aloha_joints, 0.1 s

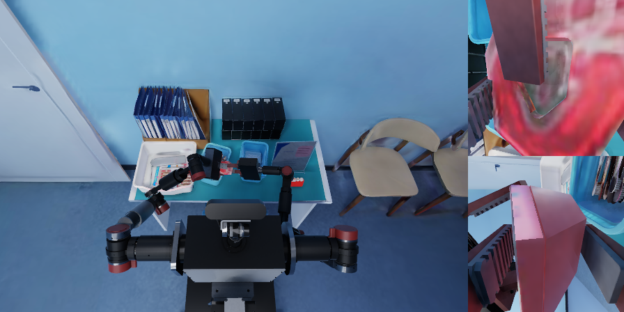R joints 124 -111 -72 -72 47 91 11, 444 18 227, 20 94 -26, -7 -26 -96, 45. L joints -131 -97 148 -108 -24 102 28, 445 50 232, 34 -37 -86, -91 11 -40, 65. Camera -188 18 1359, 53 -2 -85, -1 -100 2
[-2.281, -1.686, 2.580, -1.881, -0.427, 1.786, 0.485, 0.93, 2.169, -1.932, -1.250, -1.252, 0.823, 1.583, 0.192, 0.64]

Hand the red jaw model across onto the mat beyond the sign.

[-2.281, -1.686, 2.580, -1.881, -0.427, 1.786, 0.487, 1.00, 2.169, -1.932, -1.250, -1.252, 0.823, 1.583, 0.192, 0.55]
